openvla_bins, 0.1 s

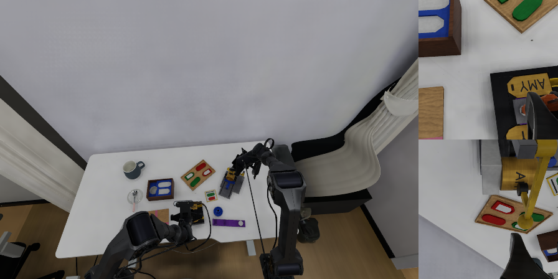R 125 142 1002, -45 39 81, -38 73 -57, 34. L -106 348 957, -2 -9 100, 100 -5 1, 12. Camera 1058, -2 -62 -79

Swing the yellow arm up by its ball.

128 128 128 128 128 128 89 128 128 128 128 130 131 0
